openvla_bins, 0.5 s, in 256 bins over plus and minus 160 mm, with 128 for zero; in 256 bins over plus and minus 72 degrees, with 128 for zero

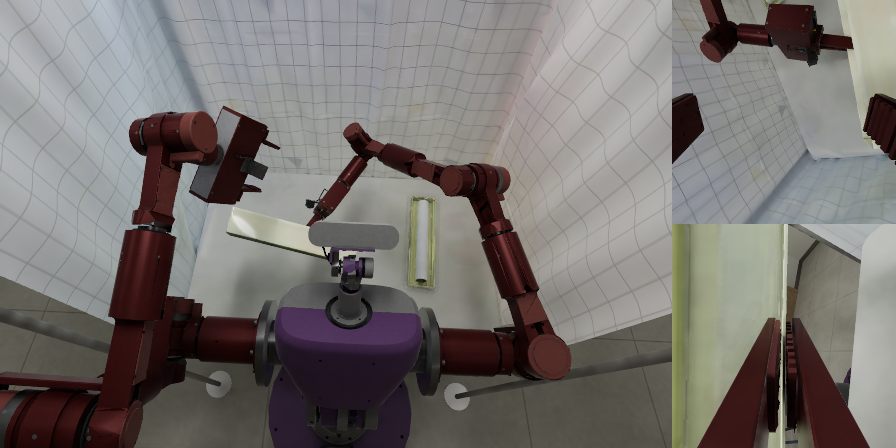R -84 25 1062, -60 79 -16, -15 8 98, 2. L -151 -118 799, 35 0 94, -42 89 16, 90. Camera 1235, 1 -46 -89

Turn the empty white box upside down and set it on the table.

109 105 49 65 117 137 0 128 128 128 128 128 128 243
